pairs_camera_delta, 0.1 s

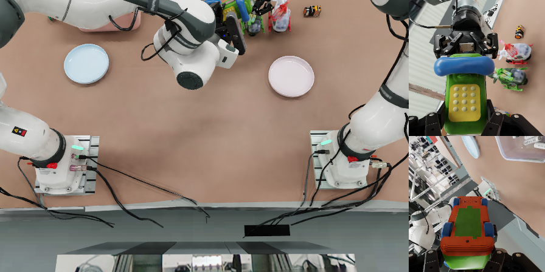R 126 -432 898, -80 60 -5, 44 64 64, 61. L 71 -404 907, 31 -75 58, 39 66 64, 61. Camera 1030, -1 -28 -96

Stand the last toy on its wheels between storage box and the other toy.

R: position x=-2 y=+5 z=-1 rotation rx=-0.1 ry=-0.1 rz=-0.7 grip=-33 | L: position x=+1 y=+0 z=+2 rotation rx=-0.4 ry=+0.1 rz=+0.0 grip=-41
